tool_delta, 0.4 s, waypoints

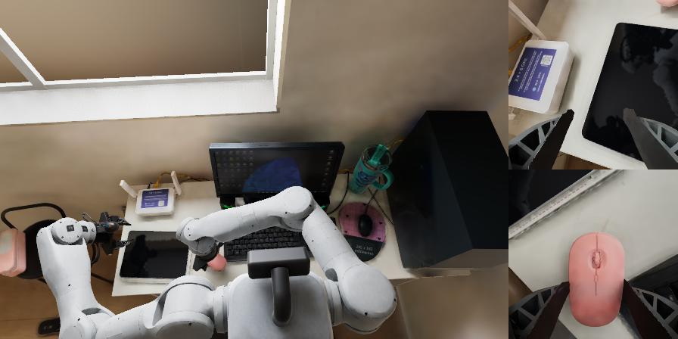R -167 1130 239, 6 100 -7, 53 2 85, 58. L -474 1072 325, 43 85 29, 29 17 -94, 61. Camera 1176, -1 88 48, 100 1 0

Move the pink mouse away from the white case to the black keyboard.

R459487505493500452488 L457476498472479547489
